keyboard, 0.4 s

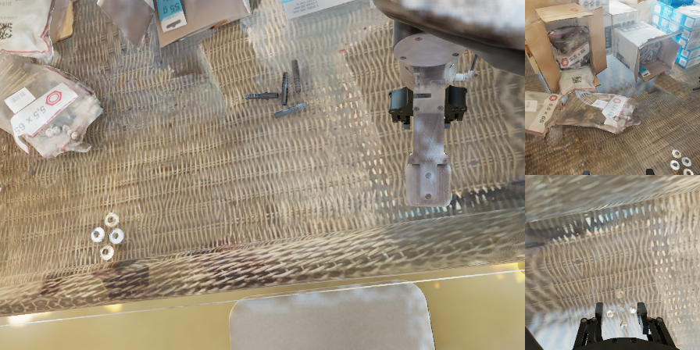R 29 656 248, 0 100 -2, -100 0 8, 42. L -660 489 97, 26 58 77, 95 0 -32, 69. Camera 711, -27 92 27, 96 28 0

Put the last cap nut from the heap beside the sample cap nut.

R> a1 r3 w1 z3
